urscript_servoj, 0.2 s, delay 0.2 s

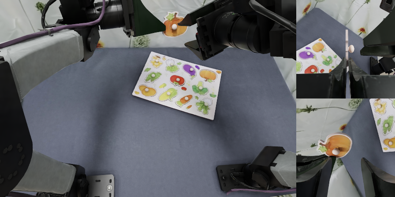R joints 37 69 69 -38 21 89, 305 -53 277, 80 17 -57, -48 -38 -79, 48. L joints -12 91 59 30 68 -31, 339 9 271, 17 -98 -2, -82 -15 55, 3. Camera -25 77 565, 48 -7 -88, -8 -100 4
servoj([0.6540, 1.1989, 1.2081, -0.6688, 0.3596, 1.5559]) # right
rq_move(116) # right
servoj([-0.2076, 1.5825, 1.0297, 0.5178, 1.1843, -0.5472]) # left
rq_move(246) # left

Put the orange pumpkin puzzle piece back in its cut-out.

servoj([0.6963, 1.2767, 1.2603, -0.6314, 0.4321, 1.6070]) # right
rq_move(115) # right
rq_move(255) # left
